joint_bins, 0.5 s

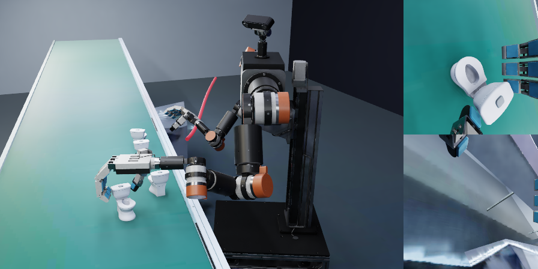R joints 113 -86 21 36 -66 -105 -12, 560 -495 -80, 69 15 -71, -16 99 4, 142, tips -102 -34 149, -164 -200 127, -135 -219 125, -105 -237 123. L joints -87 -57 -148 94 -86 -54 -124, 578 702 88, 8 5 -100, 82 57 9, 64, tips -102 58 140, -113 137 143, -83 149 140, -55 163 136. Torso joints 455. Base. Head 46 40. Camera 203 2167 840, 6 -94 -34, -100 -7 0

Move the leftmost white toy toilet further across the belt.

128 128 128 128 128 128 128 254 128 128 128 128 128 128 128 128 128 128 128 128 126 129 129 126 128 128 129 88 129 128 128 129 127 128 135 117 124 135 115 123 128 128 128 128 128 128
